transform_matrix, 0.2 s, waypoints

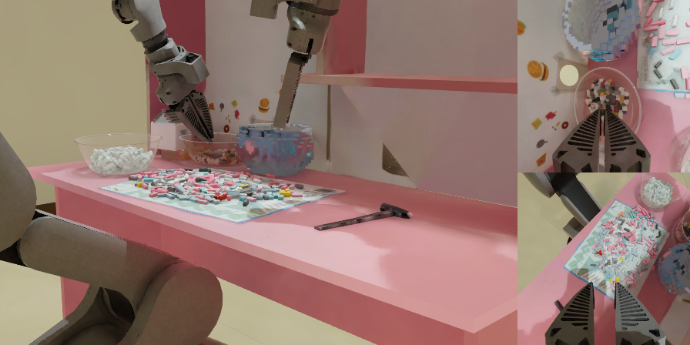R 470 -222 150, -11 23 -97, 77 64 7, 44. L 622 190 66, 51 -2 -86, -85 -12 -51, 6. Camera -276 -986 258, 66 73 -19, 74 -67 0
right matrix: -0.631 0.769 -0.106 0.470 0.737 0.636 0.229 -0.222 0.243 0.066 -0.968 0.150; gripper: 0.044
left matrix: 0.095 -0.853 0.513 0.622 -0.992 -0.124 -0.024 0.190 0.084 -0.506 -0.858 0.066; gripper: 0.006

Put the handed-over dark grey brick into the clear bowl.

right matrix: -0.659 0.746 -0.098 0.471 0.722 0.664 0.193 -0.231 0.209 0.057 -0.976 0.153; gripper: 0.046
left matrix: 0.091 -0.857 0.507 0.625 -0.992 -0.121 -0.027 0.189 0.084 -0.501 -0.861 0.052; gripper: 0.004
